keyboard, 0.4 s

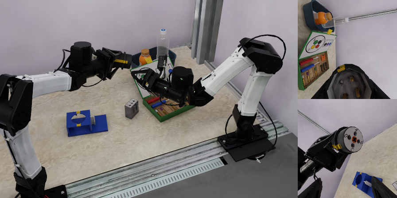R -45 664 916, -83 -3 55, 31 80 51, 79. L -124 633 988, 63 21 75, 24 -97 7, 56. Camera 909, 0 64 77, 100 1 0

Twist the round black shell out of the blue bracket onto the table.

R> d37 r9 w4 k9 e5 j11 L> d21 f2 s3 k4 e2 l9 x41
